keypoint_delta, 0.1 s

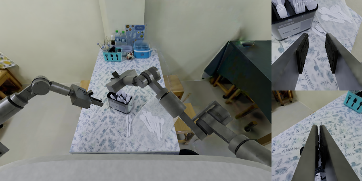R -147 581 592, -55 57 61, 71 -7 70, 2. L -214 644 456, 67 73 15, 50 -29 -81, 24. Base. Head 0 49. Camera 868, 0 76 66, 100 0 0

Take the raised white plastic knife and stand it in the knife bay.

R503552502503499503496500497 L500500500502498497497501504 B500500500 E500499
